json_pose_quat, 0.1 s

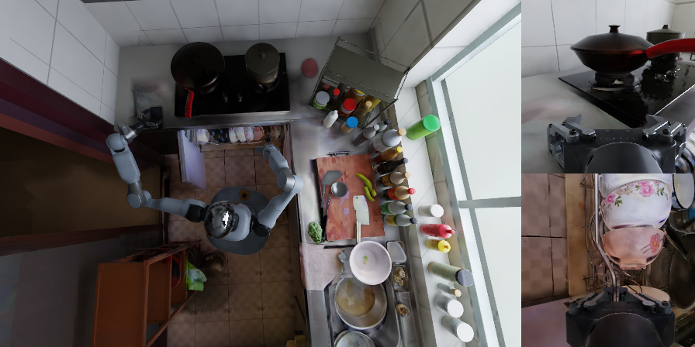R 623 -118 -266, 56 15 -81, 79 20 58, 8. L 545 569 71, 84 -47 -29, -48 -88 2, 102. Camera 62 -198 1366, 18 5 -98, 20 -98 -1
{"right": {"position": [0.623, -0.118, -0.266], "rotation": [0.186, 0.583, 0.753, 0.242], "gripper": 0.008}, "left": {"position": [0.545, 0.569, 0.071], "rotation": [0.155, 0.778, -0.195, 0.577], "gripper": 0.102}}

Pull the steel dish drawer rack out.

{"right": {"position": [0.578, -0.130, -0.265], "rotation": [0.186, 0.581, 0.756, 0.238], "gripper": 0.000}}
